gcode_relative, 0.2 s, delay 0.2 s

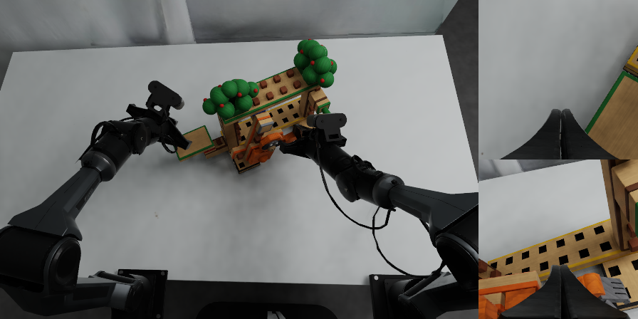R 366 -79 132, 74 44 -50, 26 -88 -39, 0. L 385 226 139, 53 -15 -84, -52 -83 -18, 0. Camera -2 -2 869, 37 8 -93, 2 -100 -8

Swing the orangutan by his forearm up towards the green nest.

T2 G91 G1 X1.4 Y1.1 Z-4.0 A-5.6 B5.1 C1.0 S0.0
